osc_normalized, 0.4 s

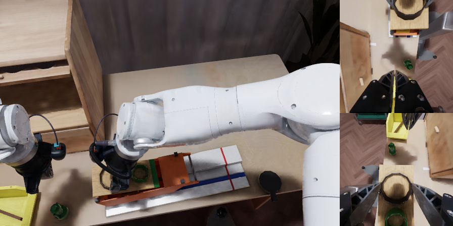R 340 109 149, -10 44 -89, 99 9 -7, 70. L 356 274 169, 0 0 -100, -100 -8 0, 0. Camera 88 -12 817, 54 -8 -84, -14 -99 0

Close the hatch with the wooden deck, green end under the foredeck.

[0.012, -0.016, -0.063, 0.001, -0.115, -0.030, 0.33, 0.000, 0.000, 0.000, 0.000, 0.000, 0.000, 1.00]
